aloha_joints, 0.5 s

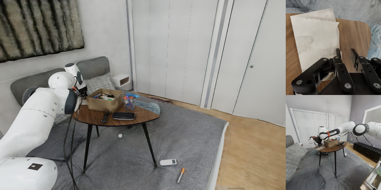R joints 24 62 21 -48 -28 127 117, 750 480 38, 38 13 -92, 87 29 40, 26. Camera -89 -464 563, 83 38 -41, 41 -91 -1
[0.420, 1.082, 0.359, -0.832, -0.491, 2.225, 2.035, 0.30]

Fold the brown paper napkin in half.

[0.402, 0.974, 0.363, -0.933, -0.503, 2.241, 2.076, 0.87]
